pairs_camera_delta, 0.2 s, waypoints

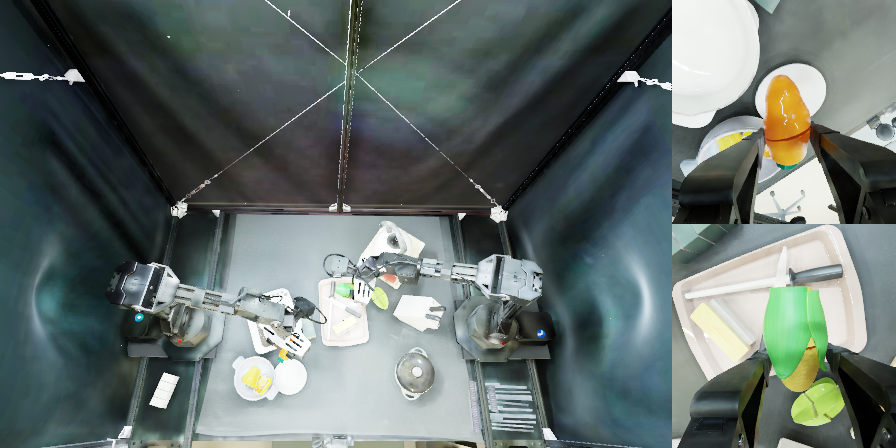R 54 207 1184, -37 46 81, 19 -81 55, 40. L -139 362 1077, 3 64 77, 82 43 -39, 31. Camera 1250, 3 -45 -89

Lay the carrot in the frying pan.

R: position x=-14 y=+14 z=-22 rotation rx=-3.6 ry=-0.6 rz=+9.8 grip=-7 | L: position x=-12 y=-31 z=+20 rotation rx=+0.6 ry=-4.1 rz=-6.9 grip=-6
